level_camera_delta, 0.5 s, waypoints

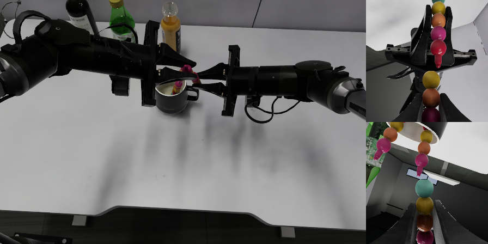R 36 517 344, -89 37 25, -12 33 -93, 15. L 8 426 307, 91 41 10, 4 -32 95, 15. Camera 703, 0 90 43, 100 0 0

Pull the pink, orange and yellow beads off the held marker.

R500503498499499500485 L501499504500499499485
